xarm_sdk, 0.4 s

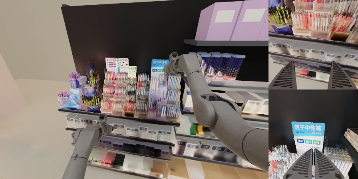R 791 -251 423, 93 0 -38, 0 -100 0, 4. L 533 221 44, 77 -1 -64, -1 -100 0, 119. Base. Camera -108 23 678, 90 -1 -44, -1 -100 -1
right.set_servo_cartesian([791.2, -250.7, 422.9, -180.0, -68.0, 0.0])
right.set_gripper_position(31)
left.set_servo_cartesian([533.4, 221.4, 43.7, 179.9, -50.4, -0.5])
left.set_gripper_position(842)
base.move(0.0, 0.0, 0.0)

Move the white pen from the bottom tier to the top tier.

right.set_servo_cartesian([788.0, -252.4, 405.5, -180.1, -68.9, 0.3])
right.set_gripper_position(0)
left.set_servo_cartesian([533.4, 221.4, 43.6, 179.9, -50.4, -0.5])
